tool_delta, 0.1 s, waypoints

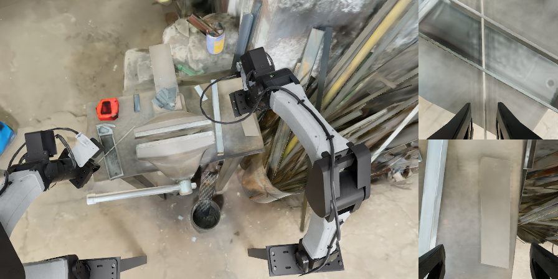R 137 785 395, -8 95 29, 96 0 27, 72. L -320 863 227, 31 88 35, 76 -1 -65, 23. Camera 885, 3 94 34, 100 -3 0

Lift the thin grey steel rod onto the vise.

R498505498501498500501 L500499500499500500499
